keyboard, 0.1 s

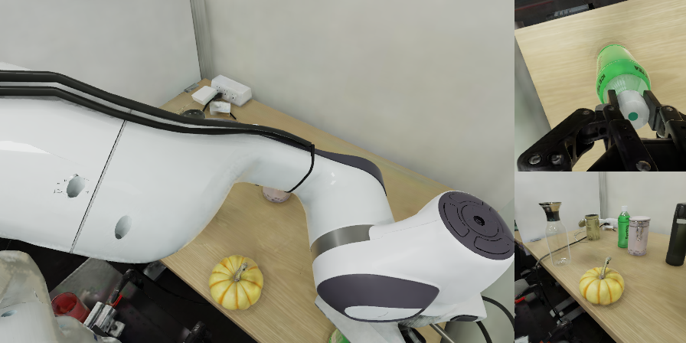R 192 576 149, 0 100 0, -63 0 78, 29. Camera 779, 0 75 66, 100 0 0

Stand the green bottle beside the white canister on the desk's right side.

> x24
